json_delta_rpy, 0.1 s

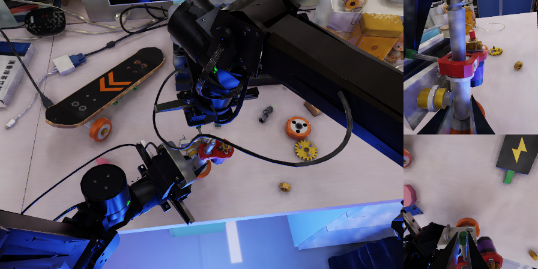R 364 -9 142, 13 22 -97, 20 -96 -19, 8. L 316 -2 75, 50 -84 -19, -86 -47 -19, 18. Camera 77 17 605, 49 -5 -87, -11 -99 0

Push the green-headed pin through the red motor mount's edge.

{"right": {"position": {"x": -0.4, "y": 0.0, "z": -0.8}, "rotation": {"roll": -0.1, "pitch": 0.6, "yaw": -0.1}, "grip": 0.00}, "left": {"grip": 0.00}}
